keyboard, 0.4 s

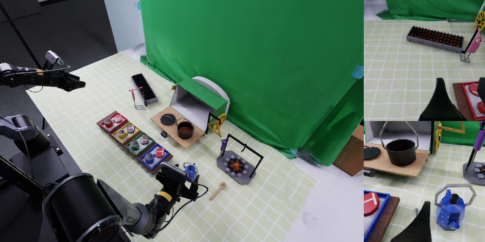R 18 616 302, 46 40 79, 87 0 -50, 75. L -415 483 637, 59 56 58, 70 0 -71, 44. Camera 698, 0 75 66, 100 0 0

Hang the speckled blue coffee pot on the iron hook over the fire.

R> f1
